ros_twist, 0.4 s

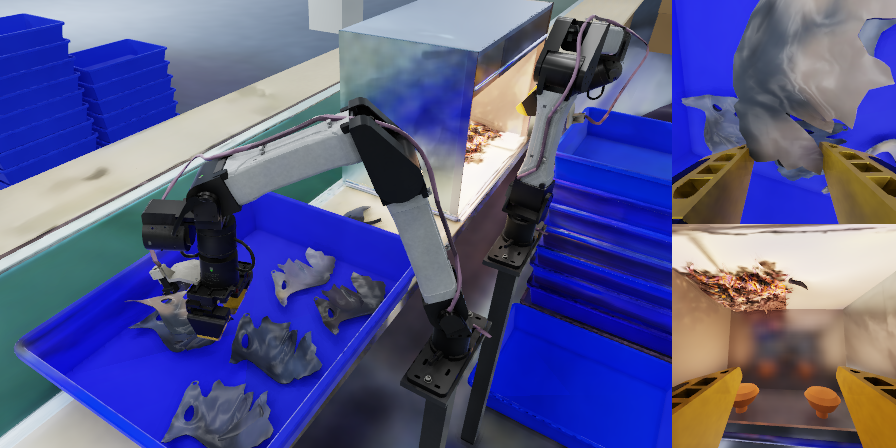R 103 -469 230, 83 -2 -55, 0 100 -4, 94. L 309 409 95, 1 10 -99, 37 -92 -9, 62. Camera -174 795 686, 46 -68 -56, -83 -56 -1

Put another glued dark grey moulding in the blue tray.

right_twist: {linear: {x: 0.000, y: 0.000, z: 0.000}, angular: {x: 0.00, y: 0.00, z: 0.00}}
right_gripper: {position: 0.094}
left_twist: {linear: {x: 0.017, y: 0.215, z: -0.095}, angular: {x: -0.11, y: -0.06, z: 0.16}}
left_gripper: {position: 0.052}
